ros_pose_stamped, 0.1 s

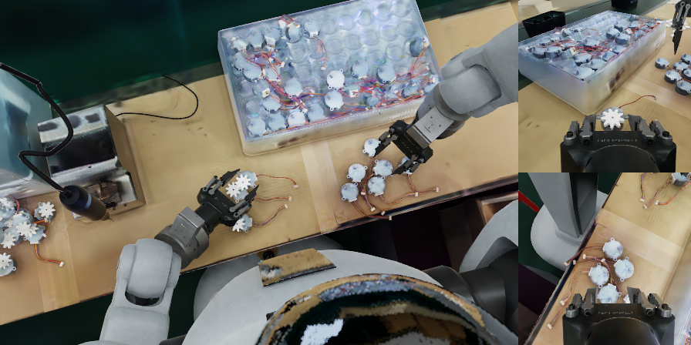R 232 -269 67, -15 28 -95, 89 45 0, 47. L 273 14 62, 48 -66 -58, -81 -58 0, 50. Camera 97 34 1014, 19 -5 -98, -25 -97 0
right_pose: {position: {x: 0.2317, y: -0.2693, z: 0.0665}, orientation: {x: -0.516, y: -0.842, z: -0.083, w: 0.138}}
right_gripper: {position: 0.0467}
left_pose: {position: {x: 0.2733, y: 0.0138, z: 0.0625}, orientation: {x: 0.791, y: -0.406, z: 0.408, w: 0.209}}
left_gripper: {position: 0.0502}

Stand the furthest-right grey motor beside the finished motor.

right_pose: {position: {x: 0.2336, y: -0.3064, z: 0.0634}, orientation: {x: -0.467, y: -0.871, z: -0.073, w: 0.137}}
right_gripper: {position: 0.0468}
left_pose: {position: {x: 0.2823, y: 0.0438, z: 0.0654}, orientation: {x: 0.816, y: -0.346, z: 0.427, w: 0.180}}
left_gripper: {position: 0.0356}
